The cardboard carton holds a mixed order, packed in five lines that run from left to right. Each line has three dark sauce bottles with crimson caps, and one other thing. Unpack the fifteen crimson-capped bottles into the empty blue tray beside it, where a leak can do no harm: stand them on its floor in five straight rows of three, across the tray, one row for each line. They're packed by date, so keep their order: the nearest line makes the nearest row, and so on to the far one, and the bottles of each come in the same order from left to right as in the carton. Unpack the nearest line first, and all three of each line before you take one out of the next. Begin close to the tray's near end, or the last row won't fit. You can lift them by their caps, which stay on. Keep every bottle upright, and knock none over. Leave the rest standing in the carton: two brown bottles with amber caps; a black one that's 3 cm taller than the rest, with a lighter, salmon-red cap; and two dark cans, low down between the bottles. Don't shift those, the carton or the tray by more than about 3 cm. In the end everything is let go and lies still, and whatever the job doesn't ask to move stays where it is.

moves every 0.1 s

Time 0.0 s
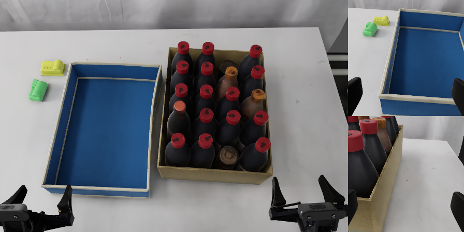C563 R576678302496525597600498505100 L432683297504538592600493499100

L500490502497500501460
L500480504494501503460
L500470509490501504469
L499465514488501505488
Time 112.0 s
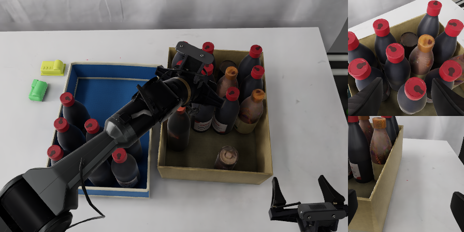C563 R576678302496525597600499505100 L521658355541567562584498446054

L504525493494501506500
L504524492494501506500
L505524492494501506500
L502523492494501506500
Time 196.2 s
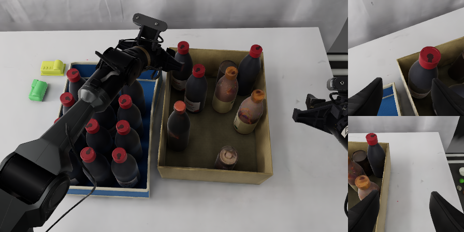C563 R581641333504559581600500495053 L498663382533564569590500457054

R500518493492500501500 L522500508499505501500
R500518493492500501500 L522500508500505500500
R500515495493500501500 L518500504500504500500
R500510497496500501500 L515500503500503500500
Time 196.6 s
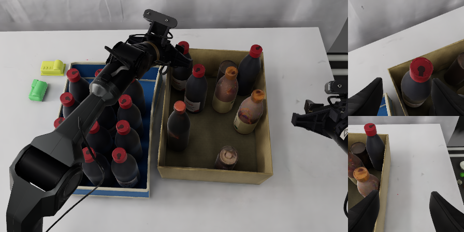C563 R581644331503563577600500495053 L503664386536564568589500454054

R500505499 L514498502499503500500
R500503500 L512497502499503500500
L511498501
L511498500500503501500
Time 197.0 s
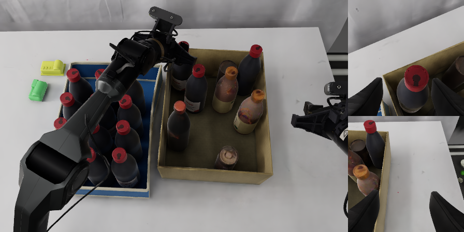C563 R581645331503564577600501495053 L506665388537564567588500452054

L511498500
L511498500
L508497498
L505497497
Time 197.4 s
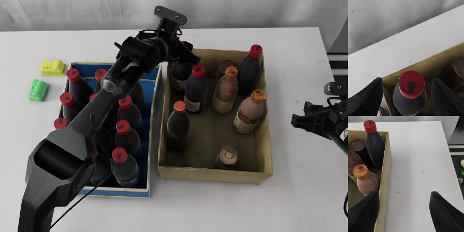C563 R581645331503564577600501495053 L509666389538564567587500451054

L503496496
L503495497
L502495497
L502496496
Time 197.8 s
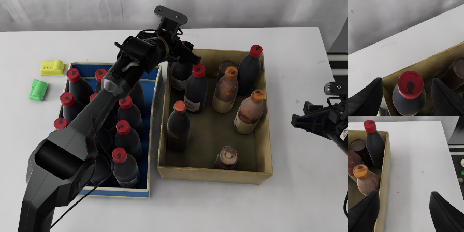C563 R581645331503564577600501495053 L509665389538564566587500450054

L502497497
L501496498
L500496499
L499497500
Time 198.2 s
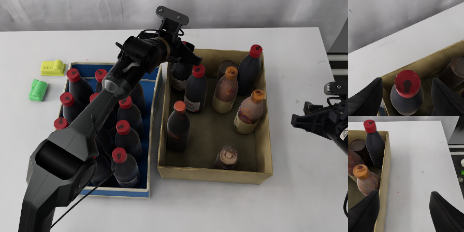C563 R581645331503564577600501495053 L510665388538565566587500450054

L500497500
L500497500
L500498500
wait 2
L501503502
L503507504
L504510506
L504512507
L504514507
L504514507
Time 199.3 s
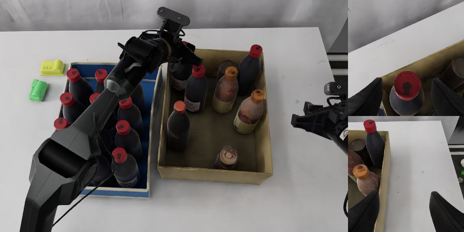C563 R581645331503564577600501495053 L510667389538565566587500450054

L505512507
L505511508
L504509506
L502507505
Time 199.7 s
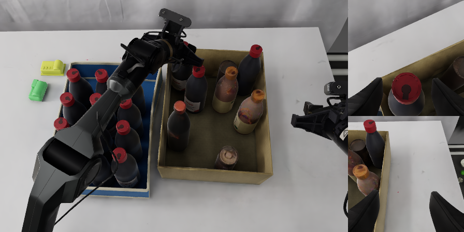C563 R581645331503564577600501495053 L511669390538565565586500450054

L502505504
L501505504
L501505504
L501505503
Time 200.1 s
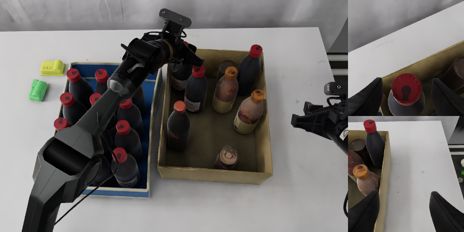C563 R581645331503564577600501495053 L511670391538565566586500450054

L501504503
L501503502
L500503501
hold
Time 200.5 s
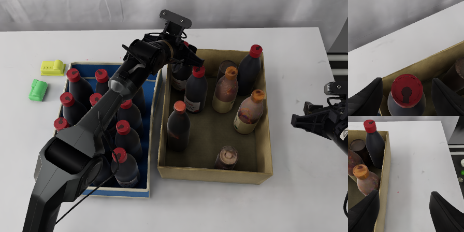C563 R581645331503564577600501495053 L512671391538565566586500450054

hold
hold
hold
L500499499500501500460
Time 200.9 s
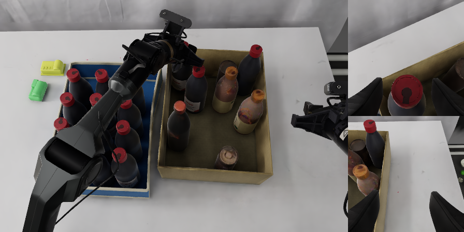C563 R581645331503564577600501495053 L512671391538565566586500450046

L500500500500501500460
L500500499500500500461
L501500499500500499470
L500500499500500499470
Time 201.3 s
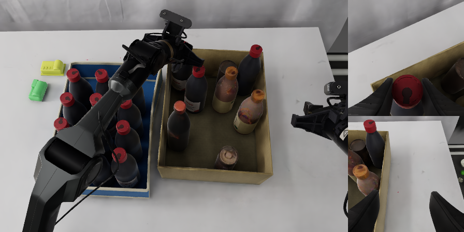C563 R581645331503564577600501495053 L512671391538564566586500450030

L500500500500500500470
L500492499
L501484499501500499490
L500477499
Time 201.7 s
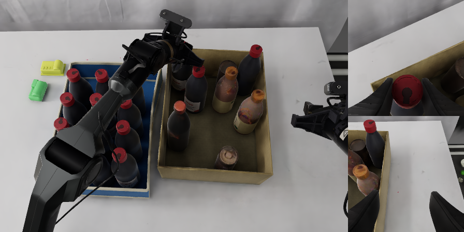C563 R581645331503564577600501495053 L512671391538565566586500449031

L499470498
L499471498
L500472500504500497490
L502473502505500496490
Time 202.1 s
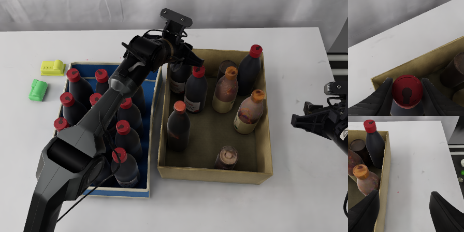C563 R581645331503564577600501495053 L511671390537568563586500449030

L503472502506500496490
L503472502506500496490
L503472502506500496490
L502475502505500496490
